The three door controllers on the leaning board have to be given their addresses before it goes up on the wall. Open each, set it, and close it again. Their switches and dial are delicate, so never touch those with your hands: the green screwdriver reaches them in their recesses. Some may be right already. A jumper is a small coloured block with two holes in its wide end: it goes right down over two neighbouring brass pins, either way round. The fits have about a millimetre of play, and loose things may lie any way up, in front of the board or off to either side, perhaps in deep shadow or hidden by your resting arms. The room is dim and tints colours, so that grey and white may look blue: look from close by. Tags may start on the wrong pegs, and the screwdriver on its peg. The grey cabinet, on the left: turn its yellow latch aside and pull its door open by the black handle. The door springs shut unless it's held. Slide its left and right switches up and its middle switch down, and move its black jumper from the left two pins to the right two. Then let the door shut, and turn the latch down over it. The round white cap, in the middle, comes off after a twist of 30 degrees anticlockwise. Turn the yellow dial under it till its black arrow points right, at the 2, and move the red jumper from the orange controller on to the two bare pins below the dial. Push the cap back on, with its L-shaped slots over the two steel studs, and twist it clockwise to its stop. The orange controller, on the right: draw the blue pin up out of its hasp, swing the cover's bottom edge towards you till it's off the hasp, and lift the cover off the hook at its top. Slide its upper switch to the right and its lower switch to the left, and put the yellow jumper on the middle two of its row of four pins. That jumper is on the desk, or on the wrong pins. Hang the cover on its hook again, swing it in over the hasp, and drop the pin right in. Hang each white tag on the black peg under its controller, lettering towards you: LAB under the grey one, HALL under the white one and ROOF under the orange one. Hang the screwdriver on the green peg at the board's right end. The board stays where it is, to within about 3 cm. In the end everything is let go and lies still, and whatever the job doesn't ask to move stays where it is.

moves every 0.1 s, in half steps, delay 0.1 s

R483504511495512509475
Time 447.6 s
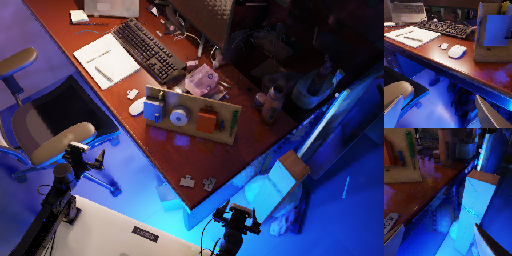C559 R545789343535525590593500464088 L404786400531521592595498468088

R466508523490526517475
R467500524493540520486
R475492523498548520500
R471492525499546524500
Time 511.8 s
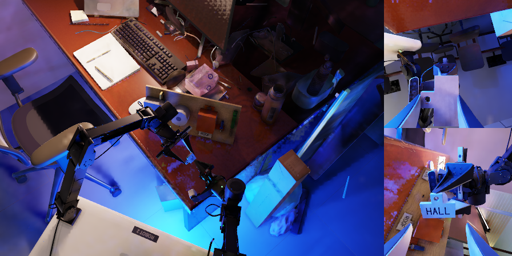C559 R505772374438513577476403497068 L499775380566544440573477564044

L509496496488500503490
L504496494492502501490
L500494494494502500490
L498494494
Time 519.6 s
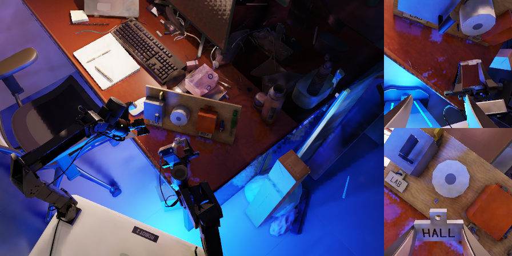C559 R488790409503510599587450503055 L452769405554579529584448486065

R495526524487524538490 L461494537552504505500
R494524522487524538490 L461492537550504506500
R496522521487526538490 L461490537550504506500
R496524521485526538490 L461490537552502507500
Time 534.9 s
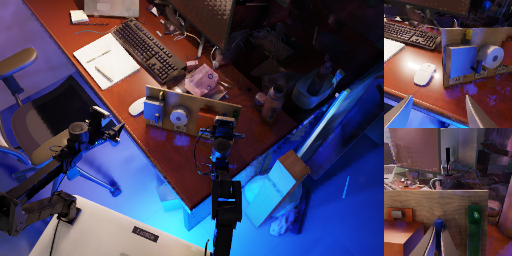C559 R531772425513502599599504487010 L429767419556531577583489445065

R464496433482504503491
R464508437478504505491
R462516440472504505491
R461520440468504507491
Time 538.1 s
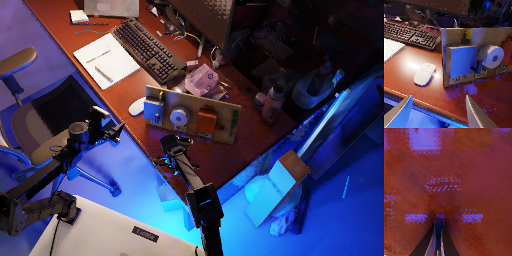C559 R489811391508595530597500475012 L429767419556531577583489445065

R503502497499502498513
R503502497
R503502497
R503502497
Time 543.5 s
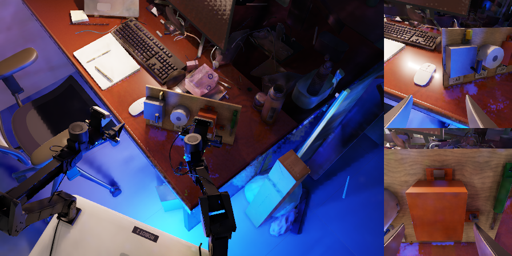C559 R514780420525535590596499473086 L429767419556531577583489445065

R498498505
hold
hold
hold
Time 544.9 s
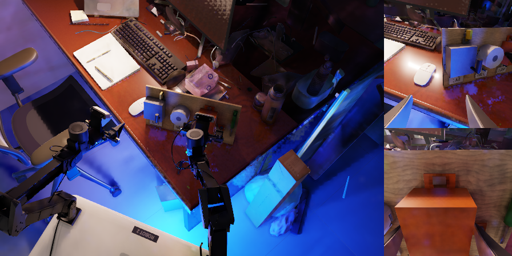C559 R515782426525535590596499474086 L429767419556531577583489445065

R505504511
R502504506
hold
hold
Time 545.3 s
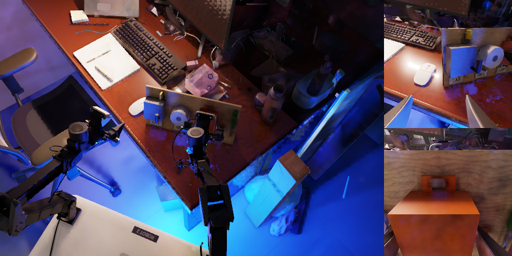C559 R516783428525535590596499474086 L429767419556531577583489445065

hold
R500500500501500502460
R500500500499500503460
R500500500498502501460
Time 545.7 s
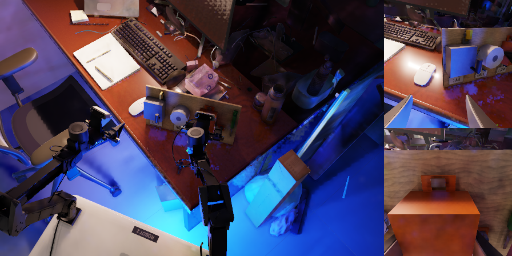C559 R516783428525535590597499474072 L429767419556531577583489445065

R500500500500502500460
R500500500500500500460
R500500500501500502460
hold
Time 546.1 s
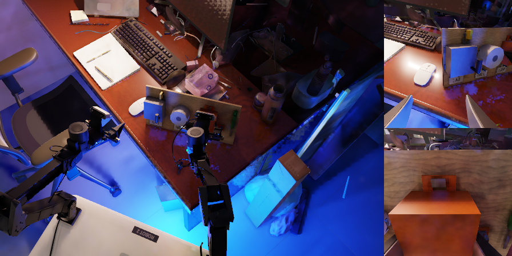C559 R516783428525535590596499474072 L429767419556531577583489445065

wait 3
R500494494488500503490
R497490488474500506490
R496488484464500508490
R496488484463498511490
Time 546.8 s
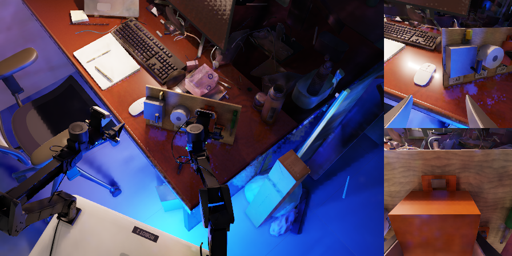C559 R515781426525547585596498473072 L429767419556531577583489445065

R496486491477498507490
R494488496491496504490
R498486501
R502482504
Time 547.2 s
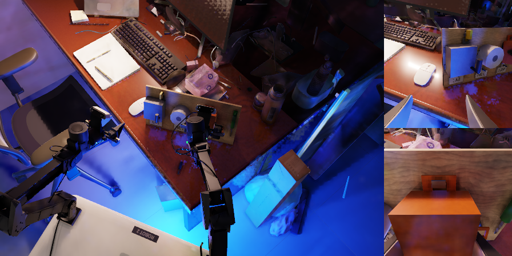C559 R515780425523556580596498474072 L429767419556531577583489445065

R500482504
R500484504
R500490496
R498490490
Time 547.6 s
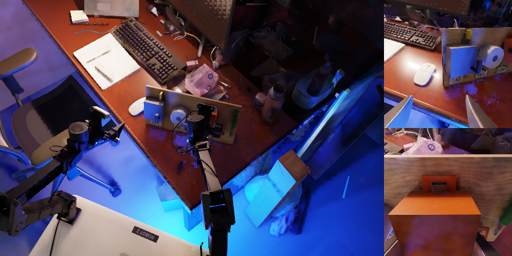C559 R515779426522556580597499474072 L429767419556531577583489445065

R497490486
R497486486
R495488489
R496488491
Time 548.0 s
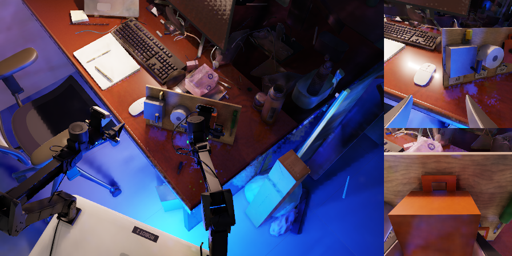C559 R515779425522556580597499474072 L429767419556531577583489445065

R496488491
R500492494
R500492494
R500492496
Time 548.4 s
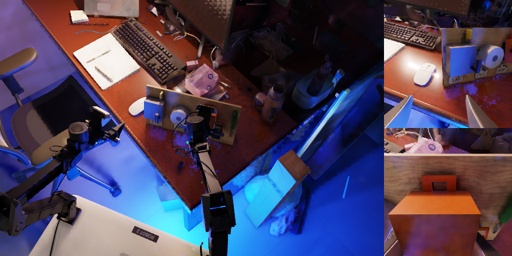C559 R515778424522556580597499474072 L429767419556531577583489445065

R498492496
R500492496
R500492496
R498492496
R500492496
R500492496
R500492496
R498492496
R499496498
R500502500
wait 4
R498496496
R498494490
R497494486502502499490
R497492486
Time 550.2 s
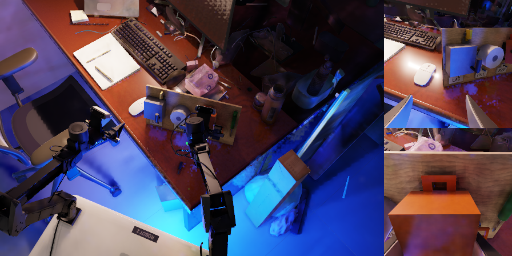C559 R514778423522556580597498474072 L429767419556531577583489445065

R499490492
R503490497
R504492498
R502492499
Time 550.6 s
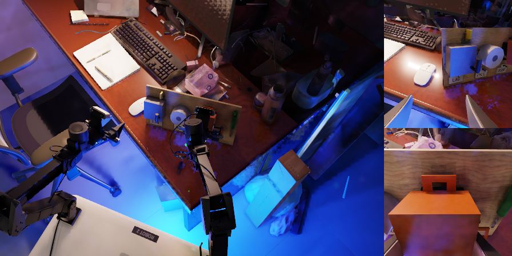C559 R514778422523555580597498474072 L429767419556531577583489445065

R502492499
R502494499
R502494499
R502492499
R502492499
R502494499
R502492499
R502492499
R502494499
R494488470508502499490
R487484443514502497490
R487480451512502497490
R494490470499502503490
R502506473485502506490
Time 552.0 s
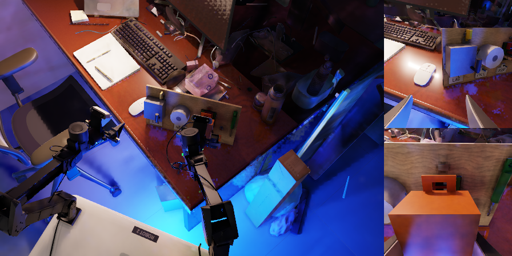C559 R511776414523551583596499473072 L429767419556531577583489445065

R502524467471502508490
R501528465463500511490
R502532462457500511490
R501540461455500512490
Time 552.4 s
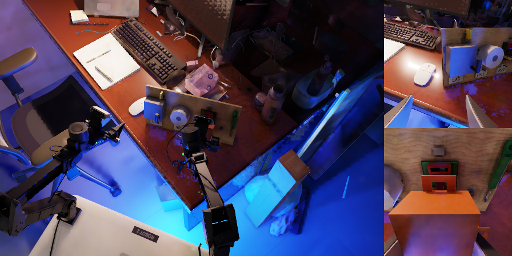C559 R512779408521567571596499473072 L429767419556531577583489445065

R500546459453498513490
R502544458453498513490
R502542456453500513490
R501540454455500512490
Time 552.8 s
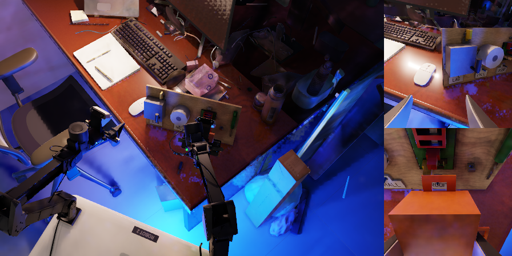C559 R512786402515585551596499474072 L429767419556531577583489445065

R501540454453498513490
R501538454453498513490
R500538452453500513490
R499536449453500511490
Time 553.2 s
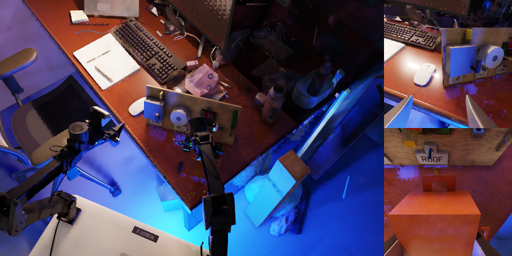C559 R512792396508596528597500474072 L429767419556531577583489445065

R501536450453500511490
R501534450453498513490
R500536459465498510490
R500532468479498506490
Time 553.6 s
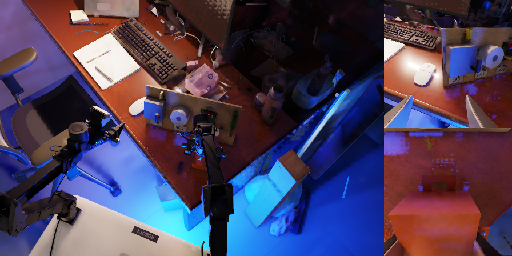C559 R512799390502600504597499474072 L429767419556531577583489445065

R498528479486498503490
R498524486490498502490
R498522486490500502490
R500516485493500503490
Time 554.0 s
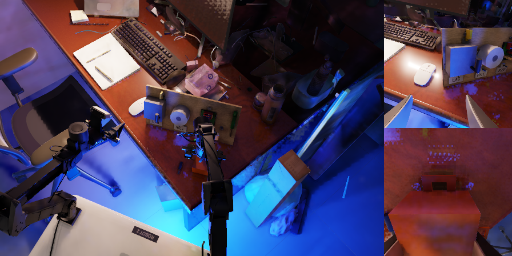C559 R512803389501600501597499474072 L429767419556531577583489445065

R499514487493500503490
R500512489494500502490
R500514489494500502490
R499514487494500502490
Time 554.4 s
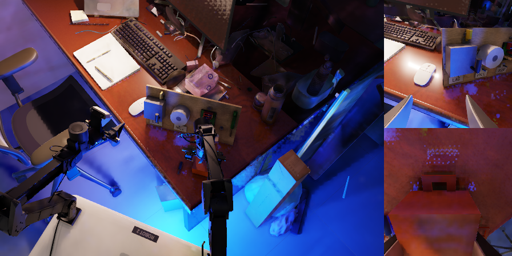C559 R512805389501600500597499474072 L429767419556531577583489445065

R499510487494498500490
R499506487494498500490
R499504487494498500516
R499504487494500502516
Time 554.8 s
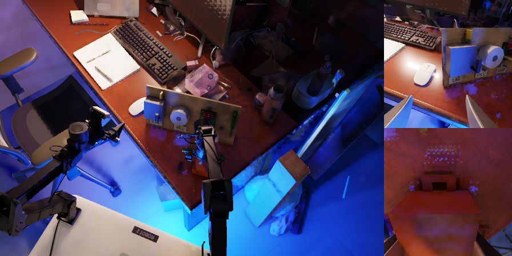C559 R512806389501600501597499474073 L429767419556531577583489445065

R499502487493500503514
R499502487492500501500
R498502486492500501500
R500504485492500501500
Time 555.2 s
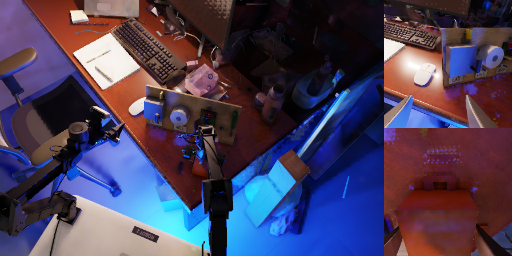C559 R512806390501600501597499474086 L429767419556531577583489445065

R500504485494498500500
R500504485494498500500
R500504485494500500500
R498500486494500502500
R498500486494500502500
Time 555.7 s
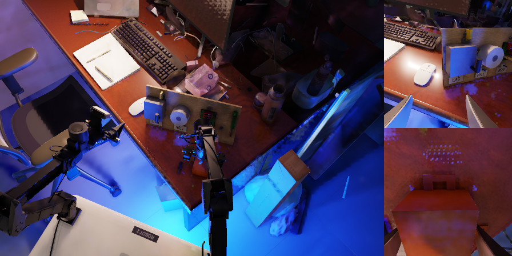C559 R512806389501600500597499474086 L429767419556531577583489445065

R499500487494500502500
R499498487
R499498487494498500500
R499498487494498500500
R499498487494500500500
R498502486494500502500
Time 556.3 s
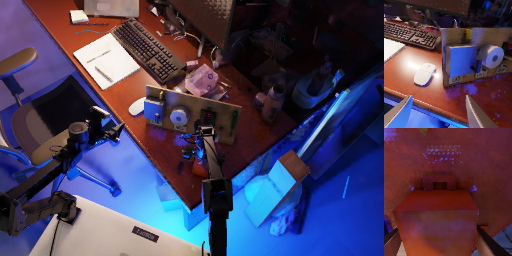C559 R512806389501600500597499474086 L429767419556531577583489445065

R498502486494500502500
R498500486494498500500
R499498487494498500500
R499498487494500502500
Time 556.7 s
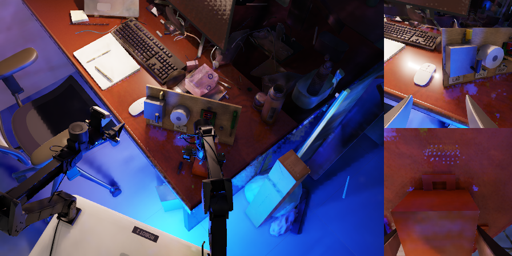C559 R512806389501600500597499474086 L429767419556531577583489445065

R498500486494500502500
R500500485494500500500
R500500485494500500500
R499498487494500502500
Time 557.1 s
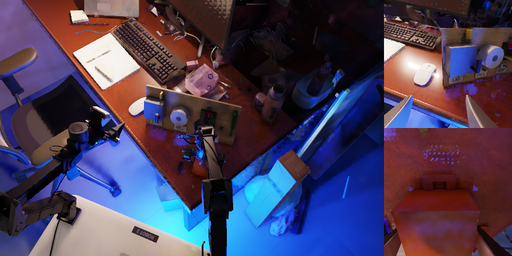C559 R512806389501600500597499474086 L429767419556531577583489445065

R499498487494498502500
R501472487496498502500 L529502491506494498521
R504444488500500500500 L557504481514488497521
R504426488502500499500 L567504479517484495512
R503450486 L536498492513484495500
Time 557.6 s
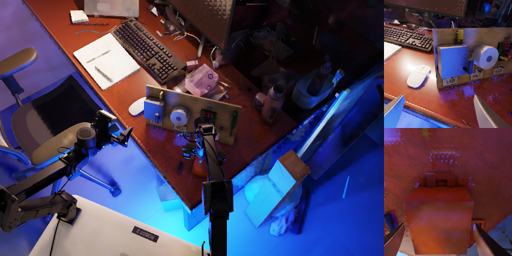C559 R512798390500600504597501474086 L439768415553526580584492446086

R507474484503498497460 L537498500513484495500
R509486485511498495460 L555506501516484496500
R510480494519498494460 L569510500517484495500
R507486497514498497472 L540498503515486494500
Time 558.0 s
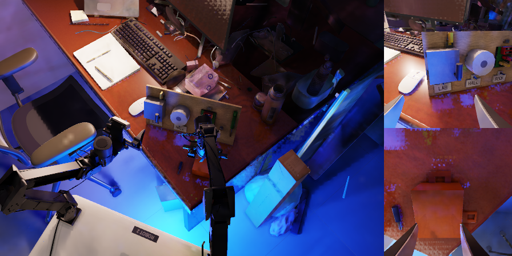C559 R513794389503599512597500475041 L449771414547519586588496453086

R508488499514498497484 L542492507517486493500
R509488496516498496494 L556496510519484494500
R513482499521498494500 L570506508519484494500
R508488499516498496500 L542498507513488495500
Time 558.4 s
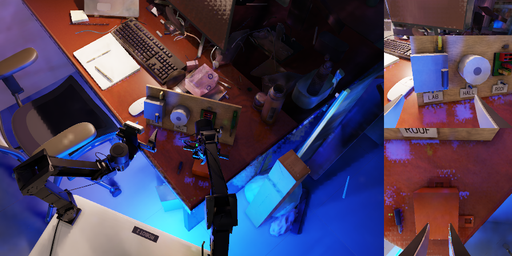C559 R515791390505597524597501475025 L460772416541509591591498459086

R509488501516498496500 L540498508513488495500
R510488498517498495500 L555504512516486496500
R512482502521498494500 L568514513516486498500
R507488501516498496500 L541504509512490497500
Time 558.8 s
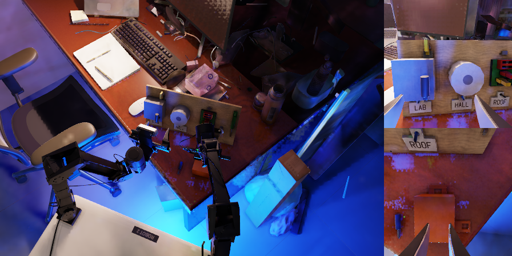C559 R517789391507593536597502476025 L471774418534501594594499466086

R507490501516498496500 L538504515512490497500
R511488500519498494500 L550510523514488497500
R512482502523498493500 L564520526514488498500
R508486503516498496500 L539510516509492501500
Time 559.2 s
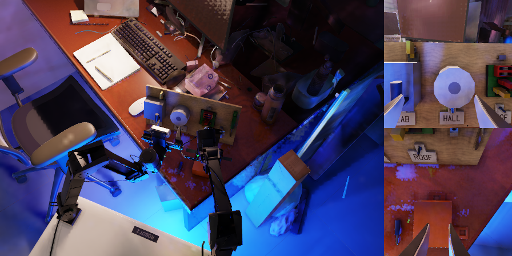C559 R518786392510586549597502477025 L482777422528492596596500472086

R510484504521498494500 L523508525506494500500
R514482503529498492500 L520512539504496498500
R513482505523498493500 L513516531
R513478510526498494500 L505508513
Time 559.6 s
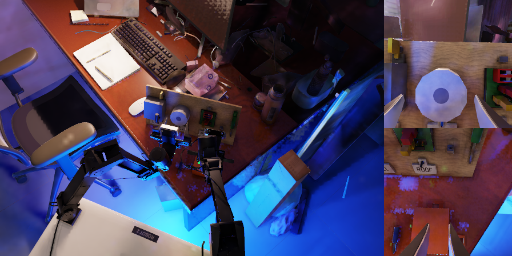C559 R520783393512578561597503478025 L485779428524489596597499475086

R517480506531498492500 L504502500
R520472507537498491500 L504504498
R520466511541498490500 L504504498
R518468512539498490500 L504504498
